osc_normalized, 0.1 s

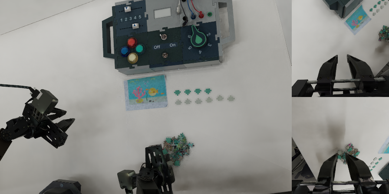R 150 -21 28, 14 -3 -99, 97 22 13, 23. L 282 266 137, 24 -22 -94, -61 -79 3, 30. Camera 292 -200 859, 7 29 -95, 2 -96 -29

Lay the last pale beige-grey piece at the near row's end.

[0.000, 0.000, 0.002, 0.000, 0.000, 0.000, 0.36, 0.000, 0.000, 0.000, 0.000, 0.000, 0.000, 0.12]
